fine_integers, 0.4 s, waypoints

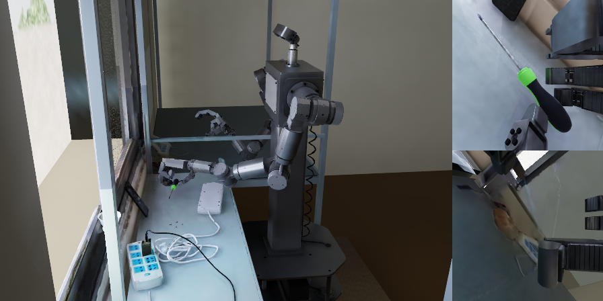R 360 -417 162, 93 3 -36, -15 94 -30, 124, tips -60 -28 152, -103 -169 146, -79 -190 142, -6 -90 64. L 523 19 42, 7 7 -99, 96 -27 5, 17, tips -56 93 117, -60 123 118, -29 126 115, -11 105 33. Camera 469 1838 865, -9 -93 -34, -99 10 0
36040,-41688,16218,-3522,19158,-1964,12400,-6039,-2832,15183,-10285,-16943,14600,-7860,-19017,14209,-563,-8992,6382,52335,1923,4239,-24933,-18849,-1598,1679,-5648,9317,11725,-5955,12289,11844,-2856,12571,11529,-1081,10480,3319

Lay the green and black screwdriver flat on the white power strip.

36041,-41696,16216,-3541,19158,-1982,12400,-6039,-2831,15183,-10285,-16943,14600,-7860,-19017,14209,-563,-8992,6382,52395,1948,7786,-24945,-18820,-1774,1514,-5656,9285,11767,-5945,12262,11827,-2841,12520,11496,-1084,10482,3312
